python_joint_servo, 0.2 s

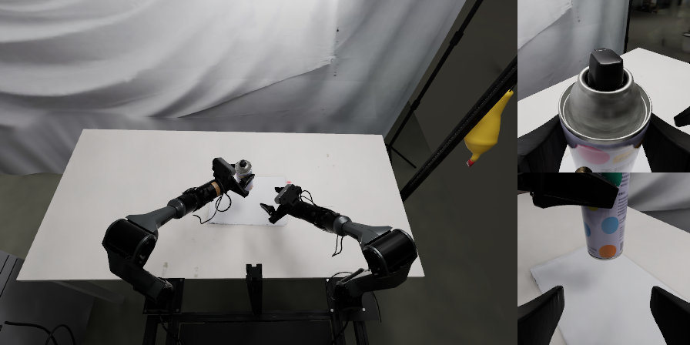R joints 27 84 -29 -41 -31 27, 296 -61 148, 57 69 -44, 76 -64 -2, 77. L joints -29 95 -46 38 -29 -30, 372 32 207, 67 -68 -31, -71 -70 0, 60. Camera -172 -18 1039, 54 0 -84, -1 -100 -1
right.servo_j([0.468, 1.466, -0.498, -0.724, -0.541, 0.469])
right.gripper.move(0.077)
left.servo_j([-0.498, 1.657, -0.806, 0.671, -0.511, -0.518])
left.gripper.move(0.060)

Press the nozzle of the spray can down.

right.servo_j([0.430, 1.491, -0.453, -0.659, -0.727, 0.362])
right.gripper.move(0.100)
left.servo_j([-0.508, 1.793, -0.726, 0.492, -0.644, -0.305])
left.gripper.move(0.045)
